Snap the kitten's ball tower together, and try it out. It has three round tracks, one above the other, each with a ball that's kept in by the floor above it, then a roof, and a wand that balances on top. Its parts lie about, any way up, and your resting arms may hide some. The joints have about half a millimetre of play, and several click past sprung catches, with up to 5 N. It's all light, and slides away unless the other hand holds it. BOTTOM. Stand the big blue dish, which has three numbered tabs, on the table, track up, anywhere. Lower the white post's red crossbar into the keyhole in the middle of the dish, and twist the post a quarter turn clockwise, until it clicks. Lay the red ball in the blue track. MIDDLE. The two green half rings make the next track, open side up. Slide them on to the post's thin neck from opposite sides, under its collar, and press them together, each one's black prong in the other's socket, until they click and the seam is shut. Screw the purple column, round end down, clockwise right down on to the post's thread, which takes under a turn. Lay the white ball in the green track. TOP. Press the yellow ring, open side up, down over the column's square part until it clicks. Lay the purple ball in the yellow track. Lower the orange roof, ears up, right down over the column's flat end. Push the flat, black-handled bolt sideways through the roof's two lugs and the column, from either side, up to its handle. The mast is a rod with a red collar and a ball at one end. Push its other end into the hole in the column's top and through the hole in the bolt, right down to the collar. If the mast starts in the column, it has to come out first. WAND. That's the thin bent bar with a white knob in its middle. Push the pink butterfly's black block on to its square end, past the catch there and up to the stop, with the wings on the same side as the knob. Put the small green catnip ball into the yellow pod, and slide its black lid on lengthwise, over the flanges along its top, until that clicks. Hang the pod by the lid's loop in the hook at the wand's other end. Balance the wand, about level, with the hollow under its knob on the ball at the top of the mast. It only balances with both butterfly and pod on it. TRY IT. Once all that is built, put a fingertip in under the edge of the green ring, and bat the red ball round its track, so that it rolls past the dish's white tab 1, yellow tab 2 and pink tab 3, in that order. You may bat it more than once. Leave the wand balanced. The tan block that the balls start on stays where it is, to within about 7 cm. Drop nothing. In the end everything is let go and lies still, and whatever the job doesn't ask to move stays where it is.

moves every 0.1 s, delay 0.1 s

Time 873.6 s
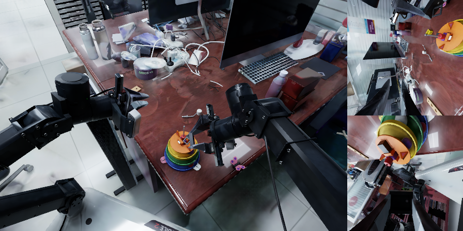C550 R508612331427565521502532405036 L475591347580522555475597497021

R463459547500504526490 L476506497535496508500
R465464544499501525490 L487504500522496506500
R466467542499498524490 L494498503510497502500
R469473539499496523490 L498495503503498500500
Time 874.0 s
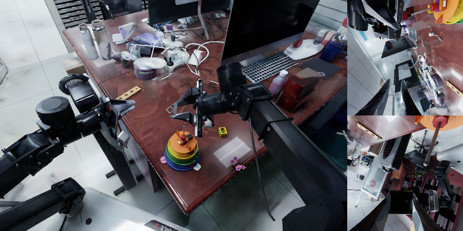C550 R495600349412542523489530405036 L469593346578510562468592525021

R470478537499494522490 L499498502
R475488530498491520490 L510499512501499500525
R479497524498489518490 L522500521501499500525
R488499512499492512490 L527499527501498499515
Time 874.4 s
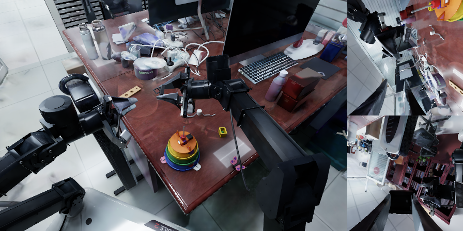C550 R486598362403520515490523403036 L473595350578512562467591524043

R495495503501496506490 L527495527502497498500
R499491498503498503490 L516492518502497497500
R499494497502499502490 L504492508502498497500
R499495497 L499491503502498497500
